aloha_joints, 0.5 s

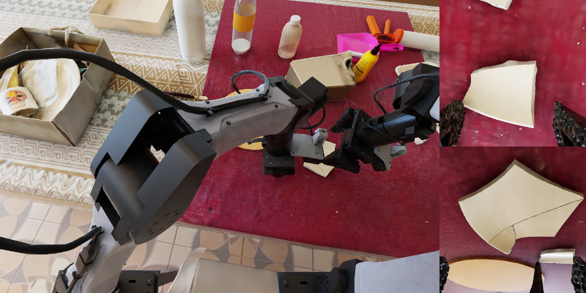R joints -21 96 64 -53 -24 94, 310 -270 63, 20 36 -91, -91 42 -4, 93. L joints -50 131 104 -55 9 43, 284 -148 18, -4 -22 -98, -100 8 2, 67. Camera 54 3 551, 46 -1 -89, 1 -100 1
[-0.871, 2.278, 1.809, -0.952, 0.165, 0.757, 0.72, -0.361, 1.682, 1.111, -0.925, -0.421, 1.643, 0.99]

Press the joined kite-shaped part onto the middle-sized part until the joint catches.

[-0.756, 1.795, 0.953, -0.038, 0.413, 0.446, 0.56, -0.264, 1.666, 1.004, -0.758, -0.397, 1.782, 1.00]
